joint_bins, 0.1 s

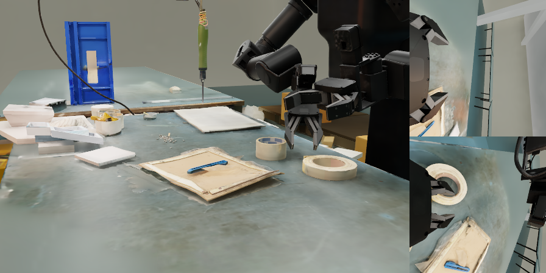R joints -43 -15 80 -111 -67 49 -38, 279 192 70, 33 63 -71, 89 -46 0, 51. L joints 27 22 23 -136 34 32 13, 429 400 201, 95 18 -25, 19 -98 1, 107. Camera 860 1074 346, -32 -91 -24, -94 33 0

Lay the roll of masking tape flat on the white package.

128 128 128 127 128 128 127 124 128 128 128 128 128 128 128 255
